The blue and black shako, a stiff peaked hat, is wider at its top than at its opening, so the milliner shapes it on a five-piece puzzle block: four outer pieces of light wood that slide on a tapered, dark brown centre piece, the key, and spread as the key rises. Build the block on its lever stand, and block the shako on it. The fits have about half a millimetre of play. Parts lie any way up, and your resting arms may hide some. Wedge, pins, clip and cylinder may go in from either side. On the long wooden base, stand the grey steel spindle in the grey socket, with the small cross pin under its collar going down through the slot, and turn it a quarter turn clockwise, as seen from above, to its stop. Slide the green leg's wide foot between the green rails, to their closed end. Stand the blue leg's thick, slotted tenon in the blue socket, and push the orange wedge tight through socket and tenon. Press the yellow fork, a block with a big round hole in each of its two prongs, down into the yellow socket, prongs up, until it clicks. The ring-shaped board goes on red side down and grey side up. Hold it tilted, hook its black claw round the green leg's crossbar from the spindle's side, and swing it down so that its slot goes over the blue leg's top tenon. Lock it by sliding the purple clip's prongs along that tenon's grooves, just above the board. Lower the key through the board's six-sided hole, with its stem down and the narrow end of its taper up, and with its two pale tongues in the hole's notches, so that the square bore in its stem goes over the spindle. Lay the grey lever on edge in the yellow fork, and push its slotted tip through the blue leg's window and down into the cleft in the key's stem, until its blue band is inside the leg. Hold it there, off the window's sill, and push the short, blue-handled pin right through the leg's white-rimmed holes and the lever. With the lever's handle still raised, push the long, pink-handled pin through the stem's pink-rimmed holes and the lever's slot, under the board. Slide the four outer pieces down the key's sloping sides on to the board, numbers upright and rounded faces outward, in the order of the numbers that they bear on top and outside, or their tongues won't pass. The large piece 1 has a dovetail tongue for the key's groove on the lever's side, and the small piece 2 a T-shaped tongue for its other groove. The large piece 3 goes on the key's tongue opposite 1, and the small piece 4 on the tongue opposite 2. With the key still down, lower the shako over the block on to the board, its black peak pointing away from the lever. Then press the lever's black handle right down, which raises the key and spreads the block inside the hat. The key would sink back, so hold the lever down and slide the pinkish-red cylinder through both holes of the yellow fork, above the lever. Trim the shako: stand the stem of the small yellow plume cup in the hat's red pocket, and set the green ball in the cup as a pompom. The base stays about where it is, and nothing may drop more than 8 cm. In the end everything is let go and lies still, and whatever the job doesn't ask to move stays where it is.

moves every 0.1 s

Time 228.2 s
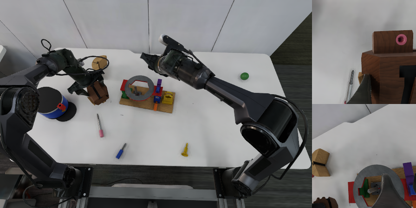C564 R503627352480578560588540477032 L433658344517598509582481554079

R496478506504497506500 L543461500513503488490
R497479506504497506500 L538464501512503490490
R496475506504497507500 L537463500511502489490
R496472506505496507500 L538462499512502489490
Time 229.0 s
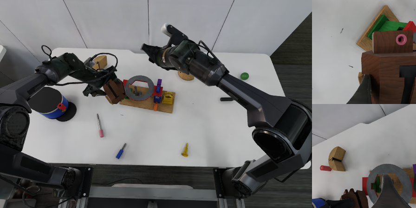C564 R501614351468573561586549487032 L455646339538590522576457548079

R496460502508492507540 L533464497509502489490
R496455500510491507540 L536463496510502488490
R497450499512489507540 L539460494510502487490
R498447498514488506525 L541458493509502486490
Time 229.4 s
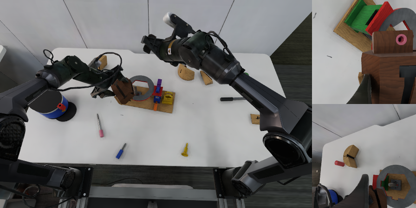C564 R501602349458566562584554500083 L466641336548584525570446546079

R499448496514488505513 L542457492509502485490
R499450495515488504500 L542456490509502485490
R501447492517487503500 L547451486508502482490
R503442489520486501500 L551446482507502479490
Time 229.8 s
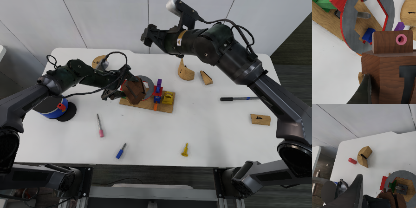C564 R501589346447557562582554520091 L479634332560575528561434544079

R503444487522485499500 L551444480506502478490
R503447486522485498500 L548444479506502479490
R503454486522486496500 L539448481505502482490
R503458485522487495500 L532451482505502484490
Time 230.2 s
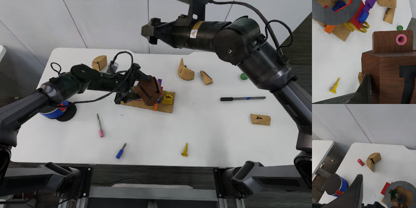C564 R502575339438547563578543545091 L492624325573562528548424544079

R502469492516492497500 L520460488505502488490
R501480498510496500500 L512468494505502492490
R500488503505499502500 L507473497506502495490
R499490504503500503500 L505475498506502496490
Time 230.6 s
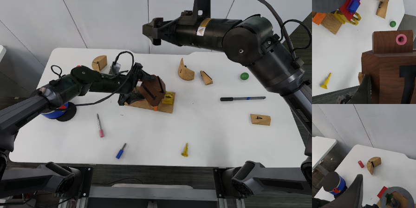C564 R503571337436544563577536553091 L495621324576559528544422544079

R500490504503500503500 L505475498506502496490
R500490504503501503500 L505474498505502496490
R500491504503501503500 L505478498504502496490
R500493503502501502500 L504484499503502497490
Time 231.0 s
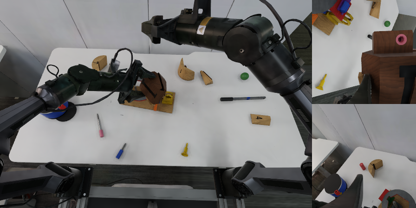C564 R502569338435541563576537554091 L496616324577555531542419540079

R501496502 L502491499
R501499502 L501496499
L501499499
hold
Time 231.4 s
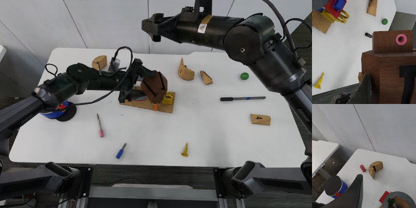C564 R502568338435540564576537554091 L496615324578554530542418539079

hold
hold
R501494494506496496500 L503497497500500499490
R501488487512492493500 L506494494500500497490
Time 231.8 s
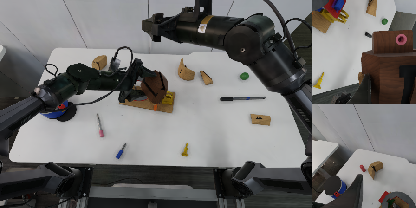C564 R502568338434540564575534556091 L497614323579554530542418539079

R502484481517489489500 L505495495500500497490
R502483478519487488500 L503497497
R501488478518487486500 L500502499
R499492477518487485500 L499504500
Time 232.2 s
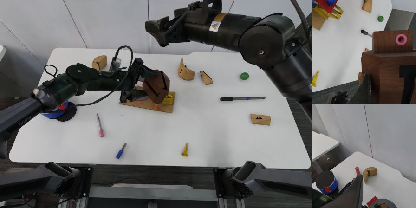C564 R504561333431535564571512570091 L498612322580552530540416538079

R498496478517488485500 L499504499
R498500478517488484500 L499504500
R498503479516488483500 L499503500
R499505479516488483500
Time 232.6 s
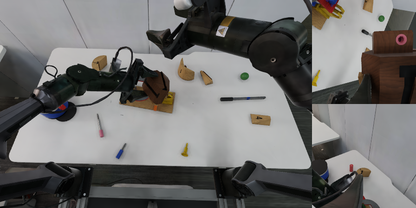C564 R505559327429533562562487578091 L498613322580552529540417539079

R499507480516488482500
R499510480516488482500
R498512481515488481500
R498514481515489481500
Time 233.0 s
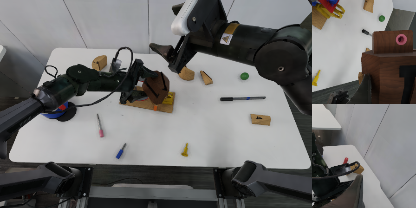C564 R505560323427534560547462579091 L498613322580552529540417539079

R498515482514489480500
R499517483515489480500
R500519484515489480500
R500520485514489479500
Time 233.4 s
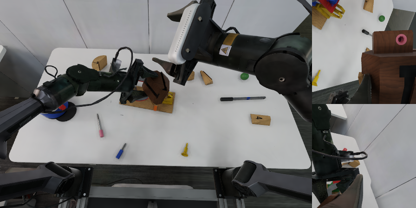C564 R505564318428538558529441575091 L498613322580552529540417539079

R500521486514489479500
R500522486514489479500
R500524486514489479500
R501524487513489479500
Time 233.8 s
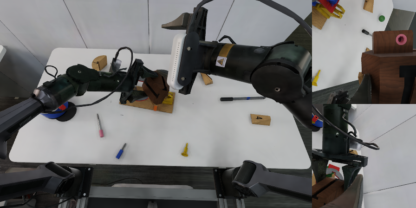C564 R505569315430543556507425566091 L498613322580552529540417539079

R501525488513489478500
R502526488513489478500
R502527488512489478500
R503528489512489478500
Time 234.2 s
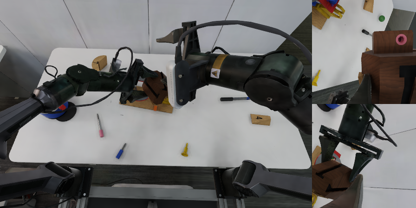C564 R505575312433550555483417554091 L498613322580552529540417539079

R503528489512489478500
R504528490512489478500
R504529490512489478500
R505529491511489478500
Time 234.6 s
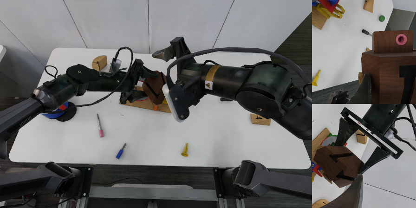C564 R506583310438556555459417538091 L498613322580552529540417539079

R505529492511489477500
R506529492511489477500
R506530493511489477500
R506531493511489477500
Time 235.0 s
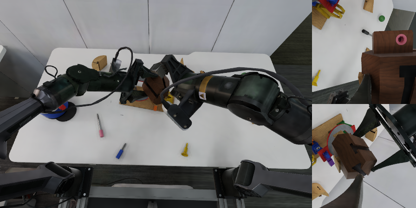C564 R507590309445562556438425521091 L498613322580552529540417539079

R507531494510489476500
R507530495510489477500
R506524496507493483500
R505523497505494484500
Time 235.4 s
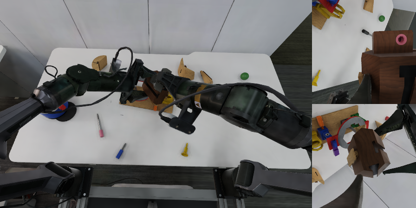C564 R509596308451565557423436507091 L498613322580552529540417539079

R505522497505495485500
R505522498505494485500
R504518498503496488500
R503517498502496489500
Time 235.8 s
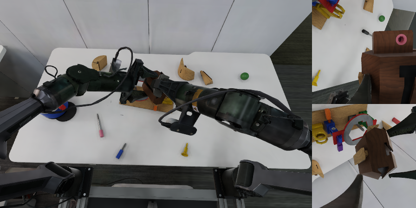C564 R510599308454567559417444500091 L498613322580552529540417539079

R503517498502497489500
R503519498503497488500
R504517498502497490500
R504516498502497491500
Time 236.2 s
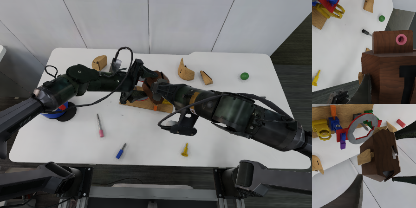C564 R510601308457568560414450496091 L498613322580552529540417539079

R504516498501498491500
R503513498501498492500
R502511498500499494500
R502510498500499495500
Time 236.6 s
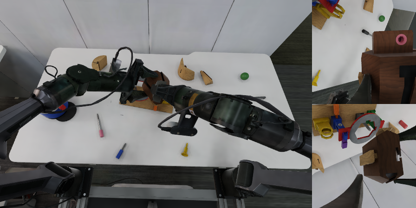C564 R510602308458568560413452494091 L498613322580552529540417539079

R502510498500499495500
R502510498500499495500
R502510498499499495500
R502508498499500496500
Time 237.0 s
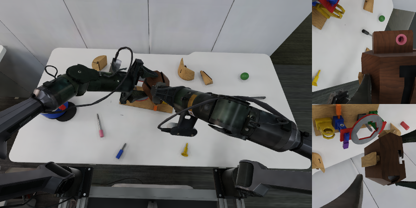C564 R511604308460569560411454493091 L498613322580552529540417539079

R502506499
R501503499
hold
hold
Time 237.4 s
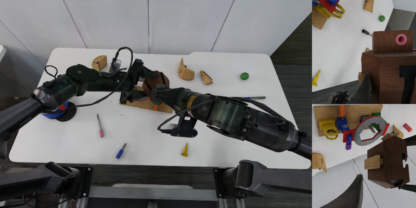C564 R511605307461570560410456493091 L498613322580552529540417539079

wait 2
R497507506
R494514512501499501500
R492516514
R491515515
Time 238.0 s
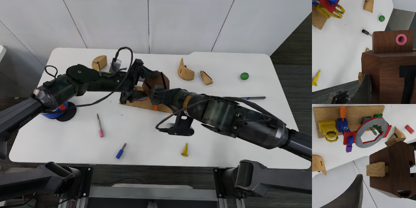C564 R509610310461571559410457493091 L498613322580552529540417539079

R491511513
R492508512
R495505509
R496503508
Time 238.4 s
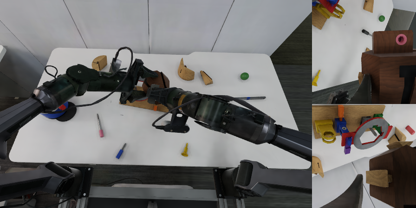C564 R507613312461570559410457492091 L498613322580552529540417539079

R496503507
R496504508
R497503506
R497503507
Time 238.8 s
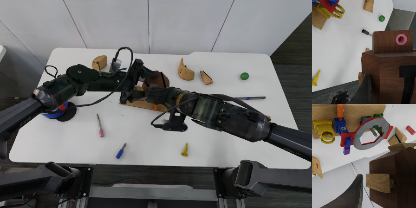C564 R506615314461570559410457491091 L498613322580552529540417539079

R497503507
R497503508
R498501506
R499500504
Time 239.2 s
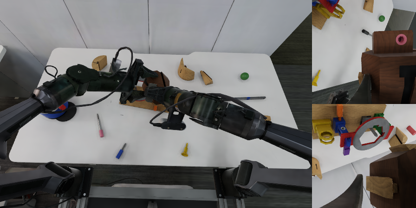C564 R506616315461570559410457491091 L498613322580552529540417539079

R499499503500501502460
R499498503500501502460
R499498503500501502460
R500498503500501502460
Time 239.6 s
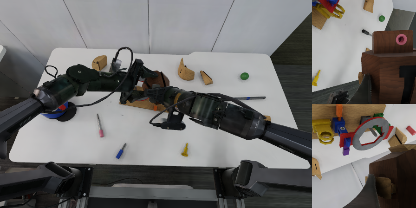C564 R505616315461570559410457491065 L498613322580552529540417539079

R500498503500501502460
R500499502500501502460
R500499502
hold
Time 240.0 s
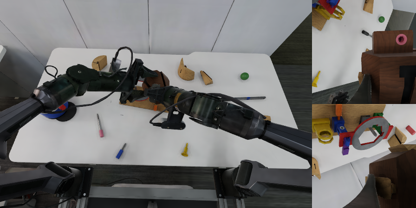C564 R505616316460570559410457491065 L498613322580552530540417538079

hold
hold
hold
L500500499499500500518
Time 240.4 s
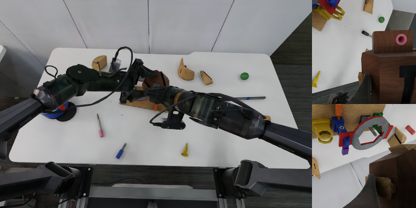C564 R505616316460570559410457491065 L498613322580552530540417538079

L500500499499500500518
L500500499500500500515
R498496498502497499490 L500504499
R497494497502496499490 L500505499
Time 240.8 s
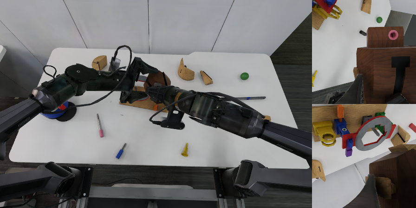C564 R506617316462571559411455496065 L498612323580551531538416539095

R497495498502497499490 L500505499
R498495499502497500490 L500505499
R498495499 L492499497
R498495499 L484494494
